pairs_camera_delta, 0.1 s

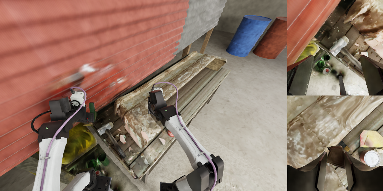R 65 84 746, -6 -14 99, 100 -3 6, 33. L -314 100 660, 8 -23 97, 99 8 -6, 87. Camera 869, 1 -70 -71

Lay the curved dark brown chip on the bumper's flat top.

R: position x=+13 y=-26 z=+27 rotation rx=+0.1 ry=+1.0 rz=+1.0 grip=-4 | L: position x=+0 y=+0 z=+0
